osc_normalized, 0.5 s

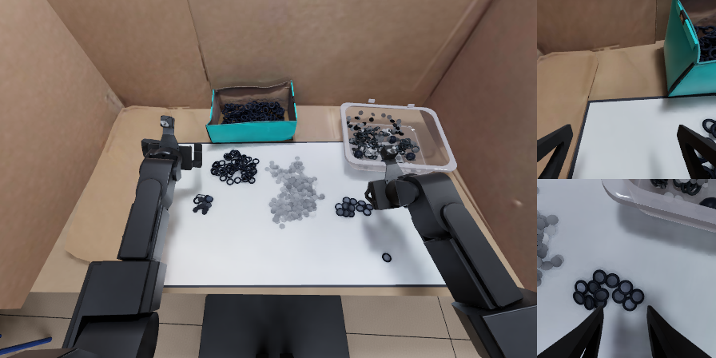R 463 -258 92, 39 5 -92, 16 -99 1, 40. L 614 282 105, 84 12 -52, 3 -98 -17, 99. Base. Camera 218 26 605, 50 -1 -87, -1 -100 0

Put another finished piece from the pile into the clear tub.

[0.040, 0.012, -0.324, -0.013, 0.079, 0.027, 0.18, 0.000, 0.000, 0.000, 0.000, 0.000, 0.000, -0.99, 0.000, 0.000, 0.000]
